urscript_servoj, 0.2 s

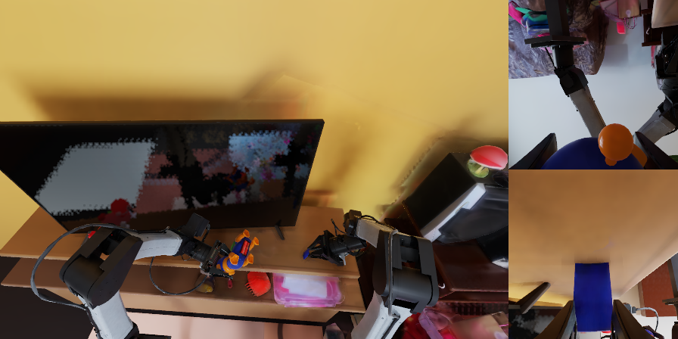R joints -9 110 63 -49 -44 82, 315 -242 42, 4 70 -71, -100 6 0, 25. L joints -23 104 46 -11 77 -106, 215 38 101, -31 -92 -22, 94 -34 9, 51. Camera -57 -34 836, 70 3 -71, 6 -100 2
servoj([-0.1601, 1.9161, 1.0933, -0.8500, -0.7717, 1.4245]) # right
rq_move(191) # right
servoj([-0.4100, 1.8202, 0.8063, -0.1893, 1.3379, -1.8585]) # left
rq_move(122) # left

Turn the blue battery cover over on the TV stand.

servoj([-0.1684, 1.9240, 1.0967, -0.8448, -0.7027, 1.4369]) # right
rq_move(199) # right
rq_move(219) # left
